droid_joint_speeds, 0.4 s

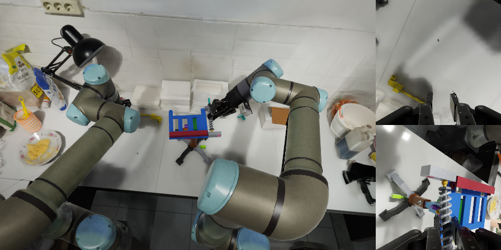R joints 72 -89 98 -77 -57 -42, 466 -121 293, -14 62 -77, -26 73 63, 19. L joints 74 -100 115 -116 -85 -42, 476 288 248, 19 3 -98, -45 89 -6, 27. Camera -96 -38 1053, 56 2 -83, 6 -100 2

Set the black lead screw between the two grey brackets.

[-0.01, -0.02, 0.03, 0.00, 0.00, -0.01, 1.00, 0.00, 0.00, 0.00, 0.00, 0.00, 0.00, 0.69]
